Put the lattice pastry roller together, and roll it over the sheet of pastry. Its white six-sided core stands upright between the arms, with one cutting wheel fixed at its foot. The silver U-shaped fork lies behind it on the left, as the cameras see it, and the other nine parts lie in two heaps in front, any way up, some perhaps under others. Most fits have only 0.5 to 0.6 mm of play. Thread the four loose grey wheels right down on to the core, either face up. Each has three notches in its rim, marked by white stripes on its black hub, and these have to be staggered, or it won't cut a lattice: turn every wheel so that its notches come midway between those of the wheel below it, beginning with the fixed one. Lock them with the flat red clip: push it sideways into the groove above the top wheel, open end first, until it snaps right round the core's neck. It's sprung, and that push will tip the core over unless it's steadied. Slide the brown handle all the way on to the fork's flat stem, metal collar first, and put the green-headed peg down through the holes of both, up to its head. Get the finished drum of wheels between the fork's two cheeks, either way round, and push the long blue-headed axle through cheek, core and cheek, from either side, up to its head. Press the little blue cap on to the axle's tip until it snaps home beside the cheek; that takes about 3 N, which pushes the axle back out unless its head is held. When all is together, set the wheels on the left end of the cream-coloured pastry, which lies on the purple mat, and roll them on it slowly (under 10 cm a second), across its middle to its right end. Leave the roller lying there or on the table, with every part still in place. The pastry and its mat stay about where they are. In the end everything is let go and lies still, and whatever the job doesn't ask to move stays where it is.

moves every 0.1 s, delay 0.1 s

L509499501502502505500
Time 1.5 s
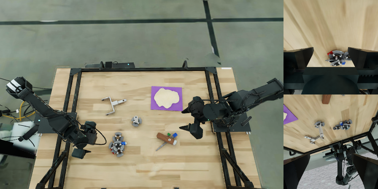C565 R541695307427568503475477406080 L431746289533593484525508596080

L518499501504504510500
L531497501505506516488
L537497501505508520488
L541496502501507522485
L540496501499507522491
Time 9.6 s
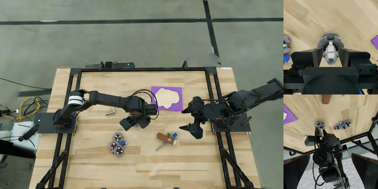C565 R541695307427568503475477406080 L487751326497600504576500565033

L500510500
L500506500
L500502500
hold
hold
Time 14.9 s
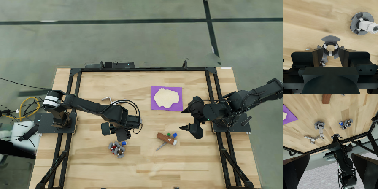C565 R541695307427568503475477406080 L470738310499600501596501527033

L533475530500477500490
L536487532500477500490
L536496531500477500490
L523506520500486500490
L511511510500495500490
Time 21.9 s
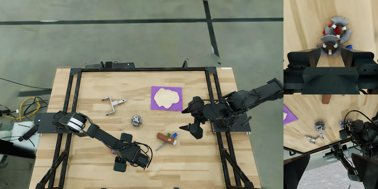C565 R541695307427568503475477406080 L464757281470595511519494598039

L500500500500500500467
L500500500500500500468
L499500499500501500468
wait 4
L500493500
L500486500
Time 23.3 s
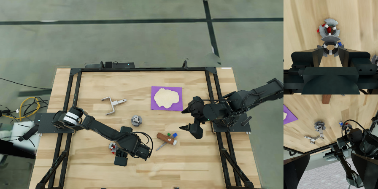C565 R541695307427568503475477406080 L468745289476597506513497599033

L526474549497489485490
L524475547497489485490
L524475546498489485490
L526480549500490485490
L527483552500490485490
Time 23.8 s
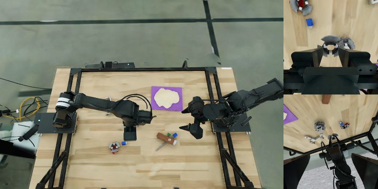C565 R541695307427568503475477406080 L481733313501600499494501600033

L518495534500494490490
L508507514500497496490
L502508501
L501503501
hold
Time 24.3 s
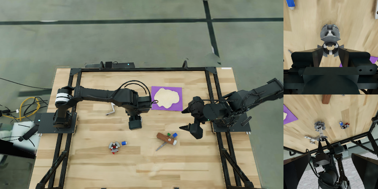C565 R541695307427568503475477406080 L487733325512599501486501599033

hold
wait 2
L500504499501499500490
L500508498502498499490
L500506498
L500506500
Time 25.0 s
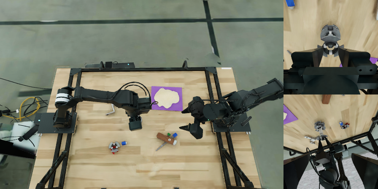C565 R541695307427568503475477406080 L487735324512599502485500599033

L500507500
L500506500
L501506500
L500508500
L500507500
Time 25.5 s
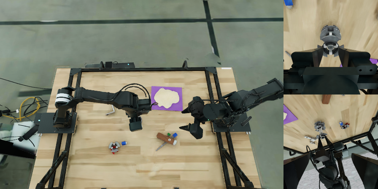C565 R541695307427568503475477406080 L488738324513599502484500599033

L500507500
L500508500
L499506500
L500506500
L500508500
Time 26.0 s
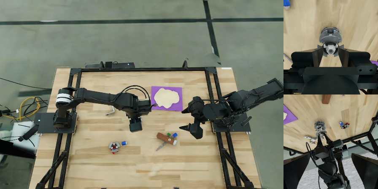C565 R541695307427568503475477406080 L488741324513599502484500599033

L500507500
L500507500
L500508500
L500506500
L500506500
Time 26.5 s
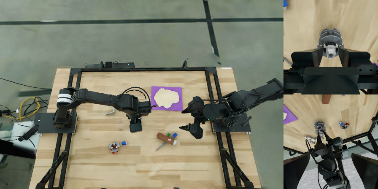C565 R541695307427568503475477406080 L488745324513599502484500599033

L500508500
L500507500
L500503500
hold
hold
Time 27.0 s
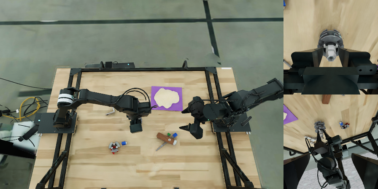C565 R541695307427568503475477406080 L488747324513599502484500599033

hold
L499501500500500501514
L500501500500500500512
L500490500500500500510
L498480500
L495471495500502500500
L491469490499504501500
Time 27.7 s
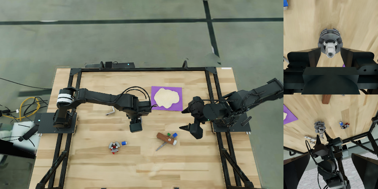C565 R541695307427568503475477406080 L487743324512599502484500599044

L478487475495511502500
L466506463493518504500
L460516455492521505500
L461514456492520504500
L461514456491519504500
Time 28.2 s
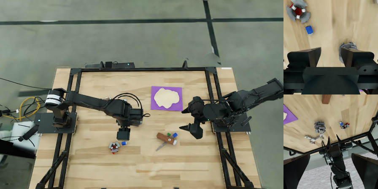C565 R541695307427568503475477406080 L473741309506599490509509599044

L461514456491520504500
L467515462493517503500
L471517468494514503500
L485517483497508501500
L495515494
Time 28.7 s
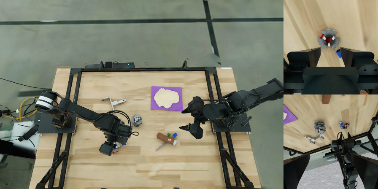C565 R541695307427568503475477406080 L456748290496597477534523591044

L501508500
L500503500
hold
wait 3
L501503499
L501508498499500500500
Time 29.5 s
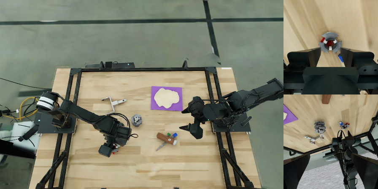C565 R541695307427568503475477406080 L456752290496597477536523591044

L500513497
L499515496
L499512497
L499510497
L500505499
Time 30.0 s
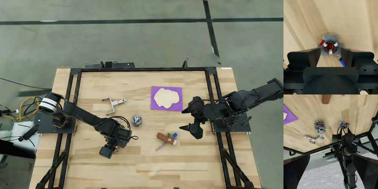C565 R541695307427568503475477406080 L456757288496597476536523590044

L500502500
L500500500500500500460
L500500500500500500460
L500500500500500500468
L500500500500500500468
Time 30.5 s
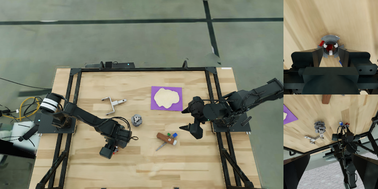C565 R541695307427568503475477406080 L456758288496597476536523590033

L500500500500500500468
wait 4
L500494500
L501488501
L513478514503506498490
L524473527506511495490
L530469534507515494490
L530471535507515496490
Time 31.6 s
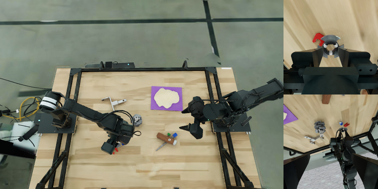C565 R541695307427568503475477406080 L462749295497598481545518587033

L531470535507516497490
L531470536508516497490
L529473534508516498490
L526475532508516499490
L530480535508516500490
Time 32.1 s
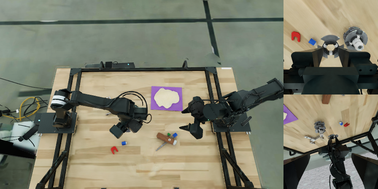C565 R541695307427568503475477406080 L477735313498600494568506573033

L534483539508516500490
L522497525505509500490
L509508510502503500490
L502509500
L501503501
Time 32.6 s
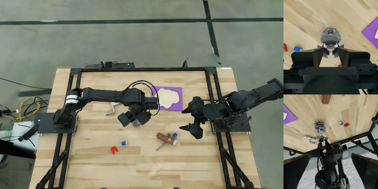C565 R541695307427568503475477406080 L487733325497600502580501561033

hold
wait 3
L500503500500501499490
L501507501501501499490
L501506500
L500506501
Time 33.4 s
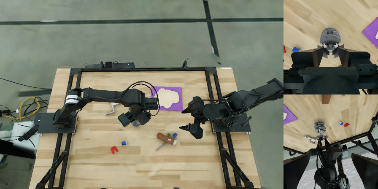C565 R541695307427568503475477406080 L488735326498600502580500560033

L500509500
L500506501
L500506501
L500508500
L501507500
